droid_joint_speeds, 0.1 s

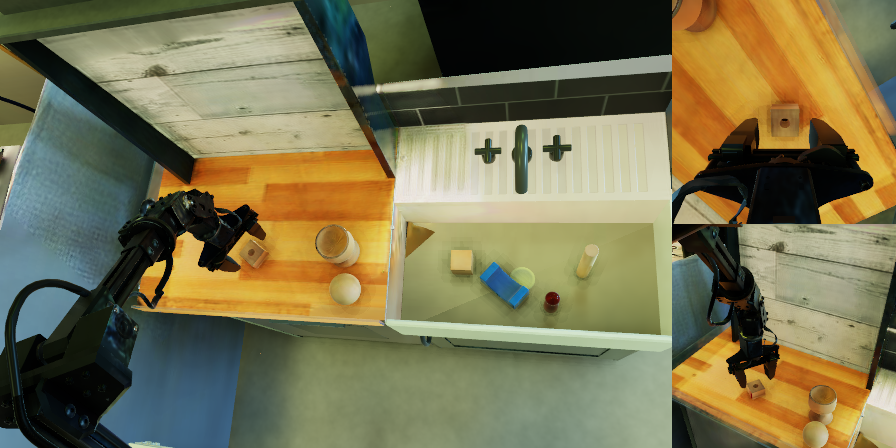R joints 24 29 13 1 46 -35, 317 138 136, 0 -1 -100, -85 53 0, 45. Camera 162 -243 792, 27 34 -90, 14 -94 -31

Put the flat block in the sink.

[0.02, 0.03, 0.01, -0.03, 0.01, 0.02, 0.12]
